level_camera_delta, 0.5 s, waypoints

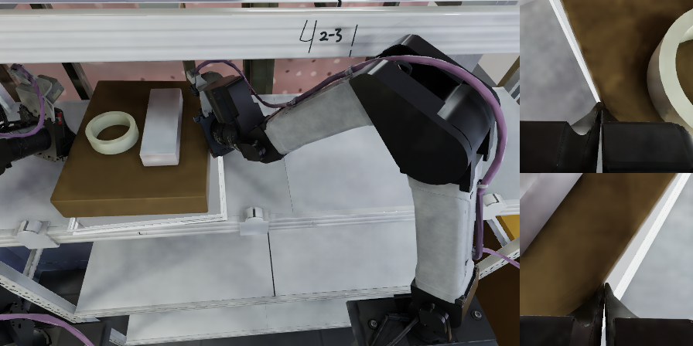R -94 512 487, -51 52 68, 80 -1 60, 0. L -380 500 466, 28 47 84, 95 2 -32, 0. Camera 568, 2 79 61, 100 -3 0

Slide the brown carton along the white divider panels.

R474512486497492506500 L526518487496510492500
